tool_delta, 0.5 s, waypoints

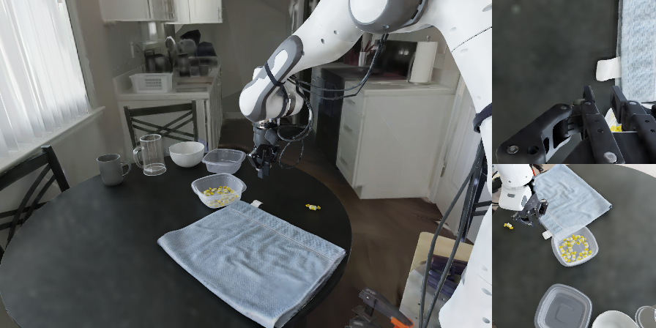R 51 443 935, -2 100 3, -76 0 -65, 23. Camera 562, -1 40 92, 100 2 0

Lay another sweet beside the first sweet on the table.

R368578515500500551499
